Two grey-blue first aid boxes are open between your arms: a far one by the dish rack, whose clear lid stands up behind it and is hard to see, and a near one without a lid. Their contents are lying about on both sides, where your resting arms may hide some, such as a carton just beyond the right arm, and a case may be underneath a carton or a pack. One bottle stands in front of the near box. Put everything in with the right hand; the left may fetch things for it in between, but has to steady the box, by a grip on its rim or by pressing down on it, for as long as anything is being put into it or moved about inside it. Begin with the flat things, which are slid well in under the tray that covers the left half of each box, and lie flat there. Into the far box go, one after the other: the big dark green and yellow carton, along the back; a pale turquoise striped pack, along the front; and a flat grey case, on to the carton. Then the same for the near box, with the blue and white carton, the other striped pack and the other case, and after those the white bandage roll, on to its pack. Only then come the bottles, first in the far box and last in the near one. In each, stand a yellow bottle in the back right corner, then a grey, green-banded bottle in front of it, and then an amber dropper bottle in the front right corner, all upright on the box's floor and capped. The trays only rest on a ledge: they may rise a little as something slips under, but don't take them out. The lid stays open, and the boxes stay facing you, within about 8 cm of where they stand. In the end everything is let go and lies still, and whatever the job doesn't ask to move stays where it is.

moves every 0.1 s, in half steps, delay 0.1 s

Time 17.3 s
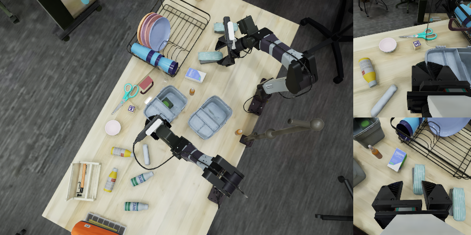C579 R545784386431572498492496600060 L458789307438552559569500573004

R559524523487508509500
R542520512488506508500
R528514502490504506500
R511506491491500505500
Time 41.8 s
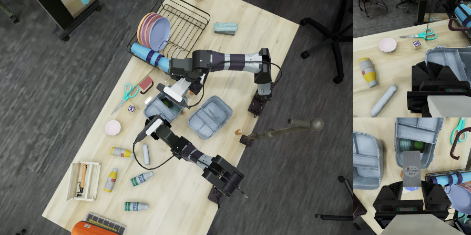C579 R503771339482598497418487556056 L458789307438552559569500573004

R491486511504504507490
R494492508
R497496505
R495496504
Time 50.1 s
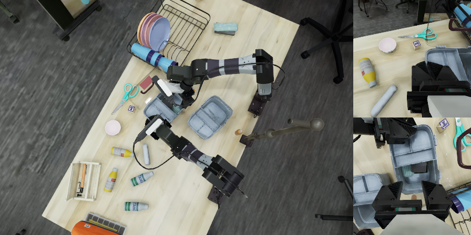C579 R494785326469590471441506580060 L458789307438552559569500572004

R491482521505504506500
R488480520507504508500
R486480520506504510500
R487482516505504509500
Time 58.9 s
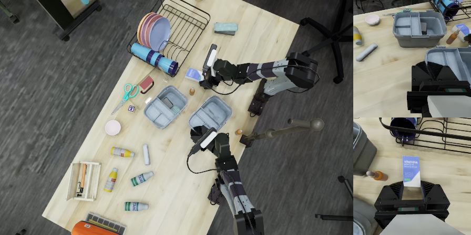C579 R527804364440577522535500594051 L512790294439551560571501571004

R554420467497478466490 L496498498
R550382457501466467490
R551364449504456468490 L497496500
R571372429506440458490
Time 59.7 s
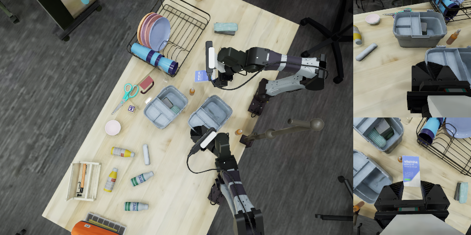C579 R537765349457590507487486598051 L512790294439551560570500571004

R600480399513406444490
R588500409511412451490
R574508421510422460490
R560516438508434467490
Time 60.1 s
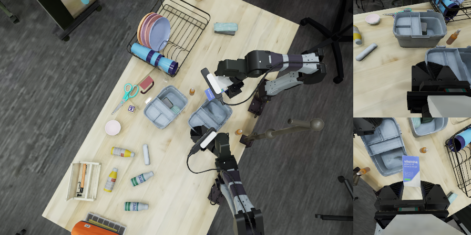C579 R546763334476597498446488583051 L512790294439551560570500571004

R550520447506444474490
R538516467504462480490
R531512478503474485490
R526508491502486487490
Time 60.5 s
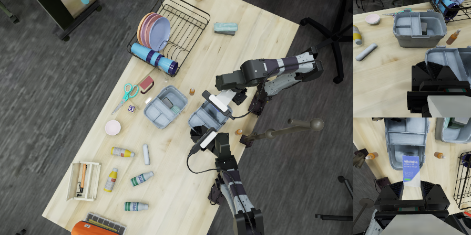C579 R551766326488599497424492564051 L512790294438551560570501571004

R523506496501492489490
R523504499501494492490
R521502500501496492490
R521502500501496492490
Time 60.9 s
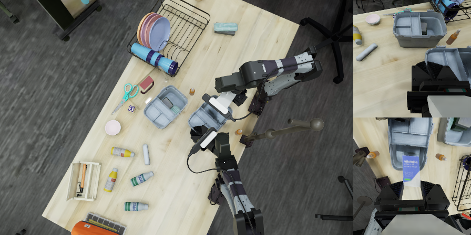C579 R551767325489599497423493563051 L512789294438551560570501571004

R521502500501496492490
R518502500500496494490
R514502501
R508500501
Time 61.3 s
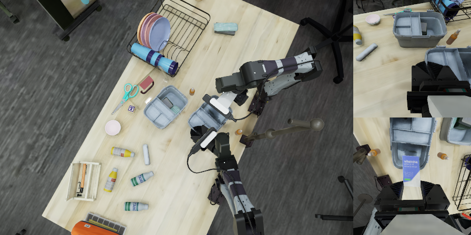C579 R552767325491600498422495562051 L512789294438551560570501571004

R507500499
R504500499
hold
hold
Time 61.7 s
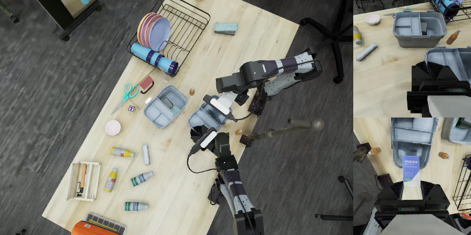C579 R553767325492600498421495561051 L512789294438551560570501571004

hold
hold
hold
hold
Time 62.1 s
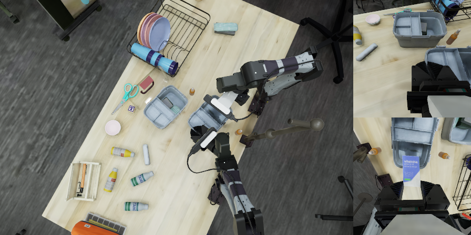C579 R554767325492600497421495561051 L512789294438551560570501571004

hold
R492508497499504498490
R484516493499506498490
R480530488499508496490
R474542485499508493490
R470548483499510493490
R467548480499510493490
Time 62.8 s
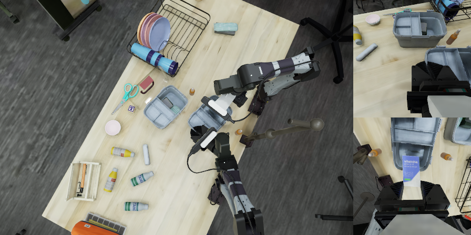C579 R553771324495600497422498562051 L512789294438551560570501571004

R465546480497510497490
R466548479496510498490
R466548479494510502490
R465548477494508505490
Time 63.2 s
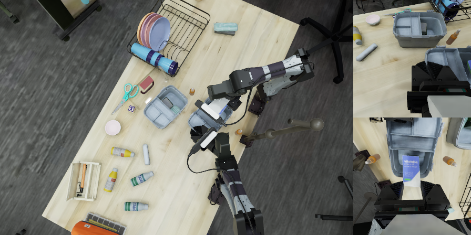C579 R549778321498600497424501565051 L512789294438551560570501571004

R458546475489506512490
R454544474489506518490
R450542472485504526490
R446534470485504534490
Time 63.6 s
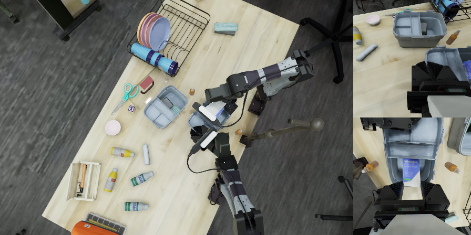C579 R546786319495600493425501566051 L512789294438551560570501571004

R447524472482502544490
R444512472482500550490
R443506473482502552490
R440502473483502554490
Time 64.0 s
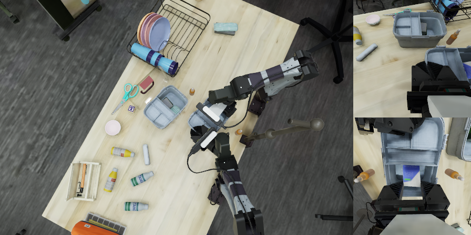C579 R544793316480597487425494566051 L512789294438551560570501571004

R437498472484502556490
R433494473484504556490
R425486474485506560490
R420482477485508563490
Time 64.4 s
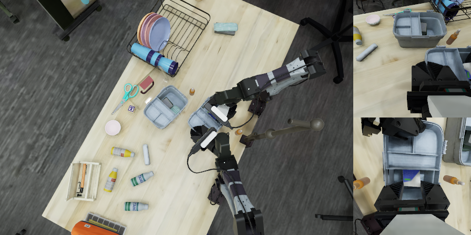C579 R542797313462590480426483565051 L512789294438551560570501571004

R425484480487508559490
R432486485487510553490
R453496491493508535490
R475506498497506521490
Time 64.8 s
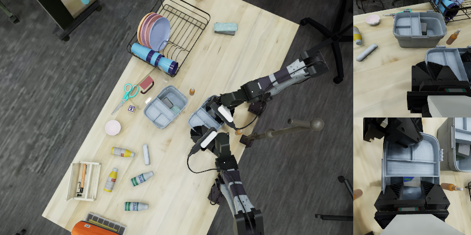C579 R537800310444579475431472567051 L512789294438551560570501571004

R481500503500506513490
R484498506501506510490
R487500506501506507490
R487500506501506507490
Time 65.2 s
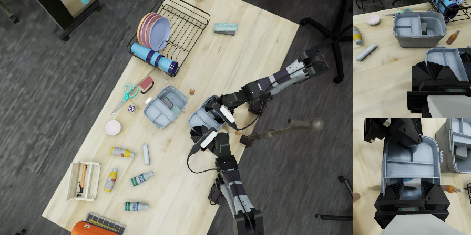C579 R536801309440576474432470567051 L512789294438551560570501571004

R487502506501506507490
R487502506501506504490
R487502506501506504490
R487502506501506504490
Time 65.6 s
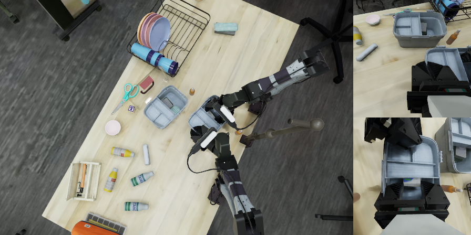C579 R536801309440575474432469567051 L512789294438551560570501571004

R487502506501506504490
R487502506501506504490
R487502506501506504490
R487502506501506504490
R487502506501506504490
R487502506501506504514
R487502506501506504507
R487502506501506504505
R494506502
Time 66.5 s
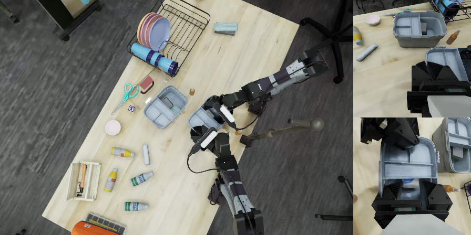C579 R535800310438574475434467568059 L512789294438551560570501571004

R498504504
hold
hold
hold
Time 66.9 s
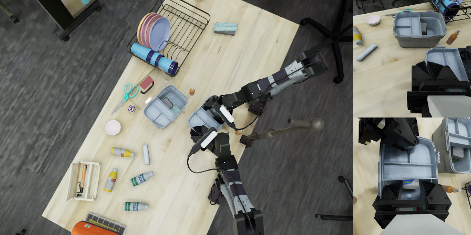C579 R534801309438574475434468568057 L512789294438551560570501571004

hold
R518502506502502493500
R535504510501500486500
R553486513496498480500
R569470512489494475500
R569440512477490473500
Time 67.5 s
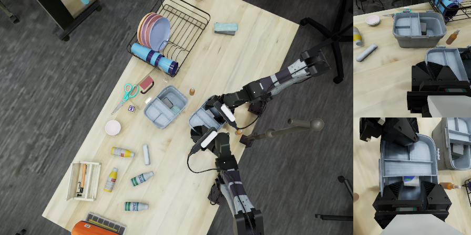C579 R537799311439575476435470570057 L513789295439551561571501570004

R573424514471486469500 L493502495
R562418529473488478500 L491502492
R551418535475488487500 L491502492
R546436553485488495500 L492500494
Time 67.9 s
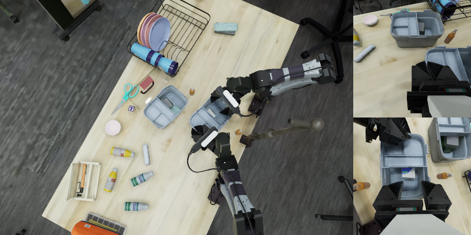C579 R543788319445578469436484575057 L513789295440551561572501569004

R543452566493486498500 L495502494
R546470582499490498500 L495500494
R547478592502492499500 L495500494
R544480607501498502500 L496500495
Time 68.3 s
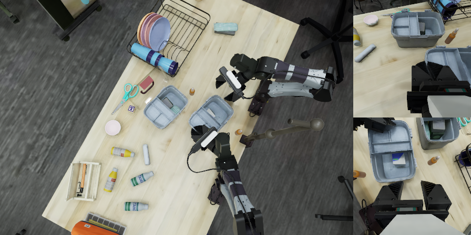C579 R549784337446580473442489581057 L513789295440551561571501570004

R540480618501504502500 L497500497
R538480628500508503500
R535480633498512504500
R534478635497516508500
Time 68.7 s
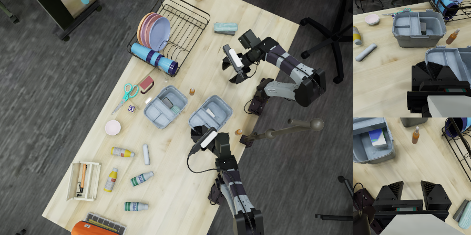C579 R557786361449584480455493589057 L512789294439551560571501571004

R533480637494518508500
R533480637492522512500
R530480640490524513500
R532480639489526518500
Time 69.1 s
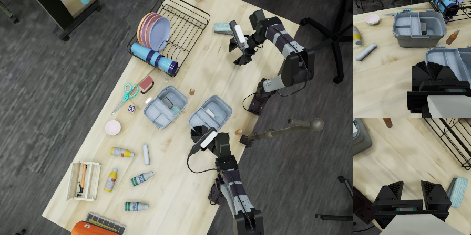C579 R566788390447584487473498596057 L512789294439551560570501571004

R529480638488528520500
R529482626488526520500
R524482614491522521500
R519480599491520521500
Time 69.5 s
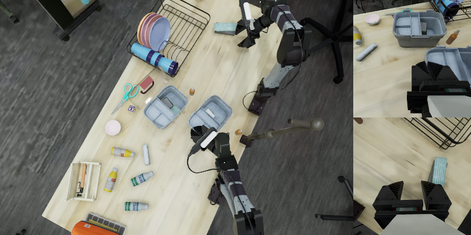C579 R573789412443582493487500599057 L512789294439551560570501571004

R516478592491518521500
R514480580491516521500
R511482572492516518500
R506482547493512516500
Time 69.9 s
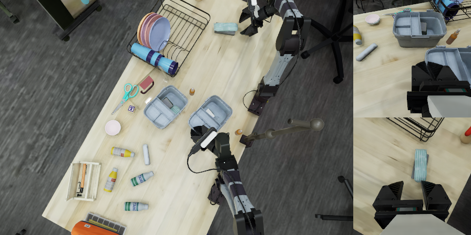C579 R578790431439579499497499600057 L512789294439551560570501571004

R499480530493508514500
R493478511493504514500
R490478503493502514500
R489480496493502514500
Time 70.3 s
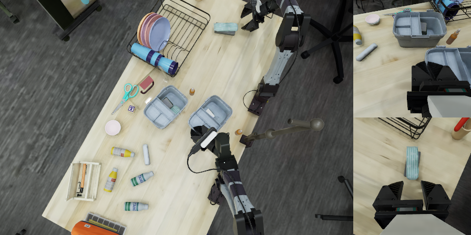C579 R580790435439579501499499600057 L512789294439551560570501571004

R488480495493502514500
R489480496493502514500
R489480496493502514500
R492484497493502511500
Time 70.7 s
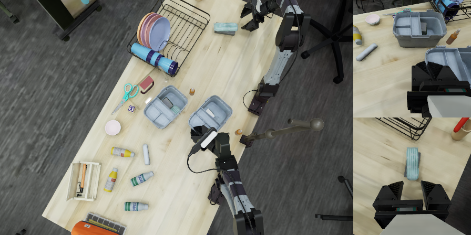C579 R579790435437578500500500600057 L512789294438551560570501571004

R493488495495502507500
R495494497
R496496498
hold
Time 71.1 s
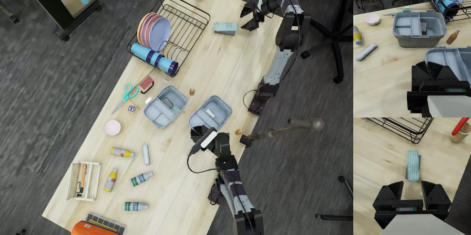C579 R578788434434575499501502600057 L512789294438551560570501571004

hold
hold
hold
hold
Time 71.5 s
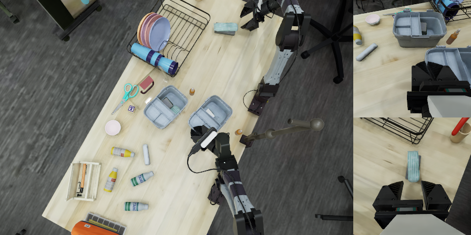C579 R578788434434575499501503600057 L512789294438551560570501571004

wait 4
R498512510504500499526
R493522519507500499526
R485542523509500498514
R476564521507498499500
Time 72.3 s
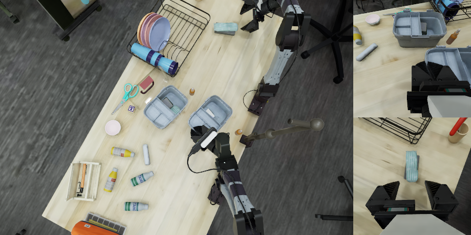C579 R578788437434575502502499600082 L512789294438551560570501571004

R473580505500496500500
R476584497
R484568490494498500500
R491548487
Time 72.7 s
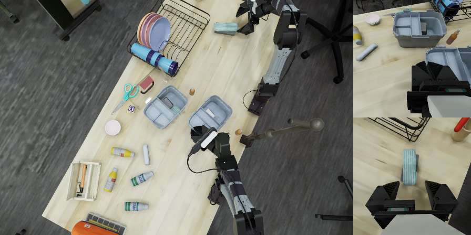C579 R575798437434575500501500600082 L512789294438551560570501571004

R494528490
R494520490
R495514491
R495512491
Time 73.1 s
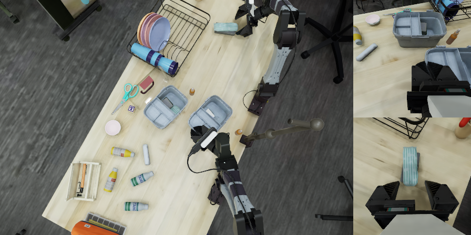C579 R575801437434575500501500600082 L512789294438551560570501571004

R495512488
R495514488
R497510490
R496506495
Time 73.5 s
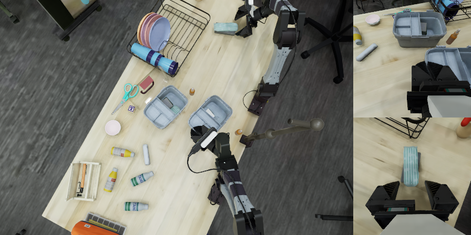C579 R574802436434575500501501600082 L512789294438551560570501571004

hold
hold
hold
hold
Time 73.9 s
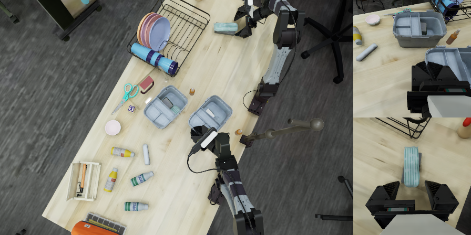C579 R574803436434575499500501600082 L512789294438551560570501571004

R502500499497500500460
R502500499497500500460
R502500499497500500460
R502500499497500500460
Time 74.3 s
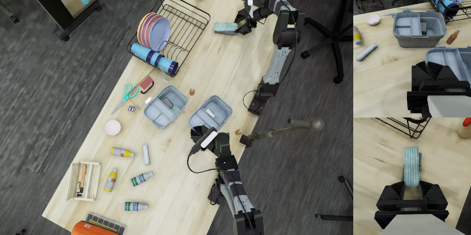C579 R574803436434575499500501600038 L512789294438551560570501571004

R502500499497500500463
R503500500499500498463
R501500502500500500463
R500478484497496500490
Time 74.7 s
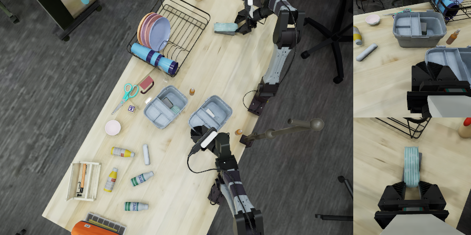C579 R574803435434575499500502600038 L512789294438551560570501571004

R500460466496492498490
R497428434500482494490
R494400413511474491490
R486380383515468487490
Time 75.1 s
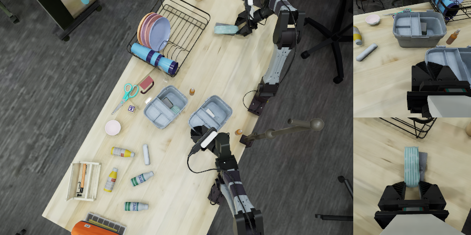C579 R574800430435576493497507600038 L512789294438551560570501571004

R481380355514464485490
R480404333507464481490
R485428323500466479490
R487444319496470477490
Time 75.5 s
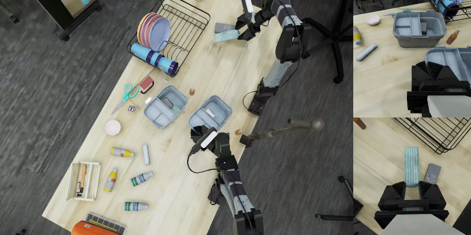C579 R570782410442581488480500598038 L512789294438551560570501571004

R490450319496472477490
R491456321495474475490
R493460322494478474490
R492466328491484471490
